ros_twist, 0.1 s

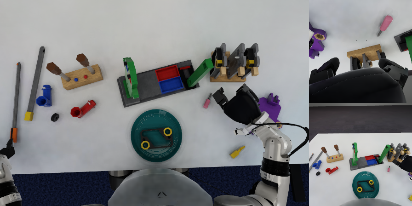R 297 -252 79, 60 -21 -77, 38 92 5, 82, tips -18 32 125, -20 126 123, -48 41 56. L 168 498 48, 61 -6 -79, 1 100 -6, 38, tips 10 53 125, 11 100 132, 47 35 55. Camera 155 15 692, 20 -1 -98, -3 -100 1

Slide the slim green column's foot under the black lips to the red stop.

right_twist: {linear: {x: 0.000, y: 0.000, z: 0.000}, angular: {x: 0.00, y: 0.00, z: 0.00}}
right_gripper: {position: 0.088}
right_thumb: {thumb_x: 0.000, thumb_y: 0.000, thumb_z: 0.000}
right_index: {index_x: 0.000, index_y: 0.000, index_z: 0.000}
right_middle: {middle_x: 0.000, middle_y: 0.000, middle_z: 0.000}
left_twist: {linear: {x: -0.002, y: -0.001, z: -0.006}, angular: {x: 0.00, y: 0.00, z: 0.03}}
left_gripper: {position: 0.044}
left_thumb: {thumb_x: 0.000, thumb_y: 0.000, thumb_z: 0.000}
left_index: {index_x: 0.000, index_y: 0.000, index_z: 0.000}
left_middle: {middle_x: 0.000, middle_y: 0.000, middle_z: 0.000}
